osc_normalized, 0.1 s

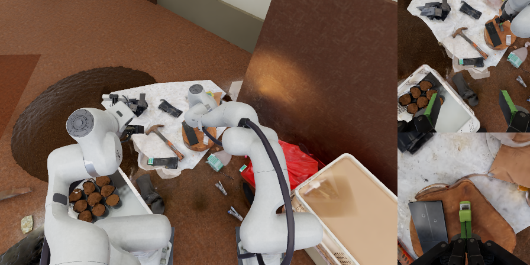R 722 34 106, 12 1 -99, 31 -95 3, 1. L 353 286 590, 48 -2 -88, -2 -100 1, 88. Camera -130 7 1369, 52 1 -86, -1 -100 -2

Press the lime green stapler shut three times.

[0.001, -0.002, -0.016, 0.000, 0.000, 0.000, 1.00, 0.000, 0.000, 0.000, 0.000, 0.000, 0.000, -1.00]
